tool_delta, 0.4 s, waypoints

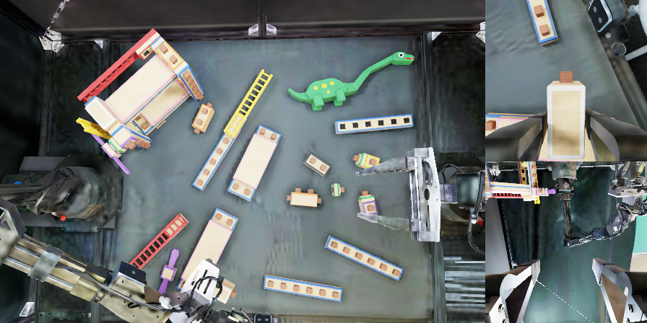R 173 562 2, -100 2 1, -1 -4 -100, 61. L -102 757 -204, 32 95 -7, -43 7 -90, 31. Camera 862, -6 99 10, 100 6 0

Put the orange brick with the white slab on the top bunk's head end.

L441561483500509501469
